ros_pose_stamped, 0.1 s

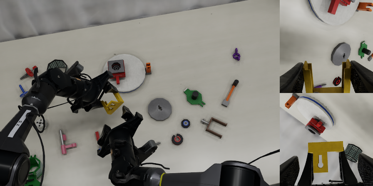R 302 34 144, 85 6 -53, -39 73 -55, 75. L 392 59 122, 11 -57 -81, 36 -74 57, 59. Camera -6 9 986, 42 -5 -91, -13 -99 0
right_pose: {position: {x: 0.3024, y: 0.0345, z: 0.1444}, orientation: {x: -0.330, y: 0.809, z: -0.153, w: 0.462}}
right_gripper: {position: 0.0748}
left_pose: {position: {x: 0.3920, y: 0.0586, z: 0.1217}, orientation: {x: 0.932, y: 0.193, z: -0.003, w: 0.305}}
left_gripper: {position: 0.0594}

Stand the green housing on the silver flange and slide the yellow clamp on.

right_pose: {position: {x: 0.3125, y: 0.0354, z: 0.1458}, orientation: {x: -0.326, y: 0.803, z: -0.161, w: 0.472}}
right_gripper: {position: 0.0729}
left_pose: {position: {x: 0.3920, y: 0.0587, z: 0.1217}, orientation: {x: 0.932, y: 0.194, z: -0.002, w: 0.305}}
left_gripper: {position: 0.0184}
